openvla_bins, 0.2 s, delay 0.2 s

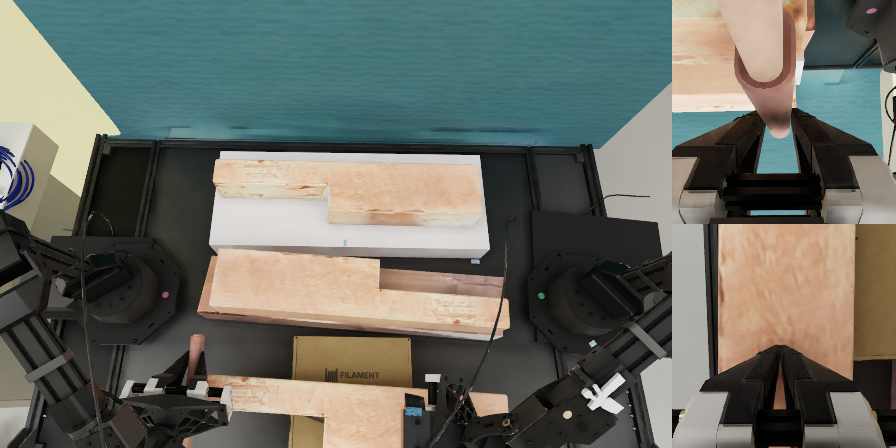R 117 313 690, -50 28 82, 6 -93 36, 0. L -224 216 707, 3 -50 86, -100 -5 1, 18. Camera 915, 0 -35 -94

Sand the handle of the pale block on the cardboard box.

128 128 128 128 128 128 0 128 128 128 128 128 128 0
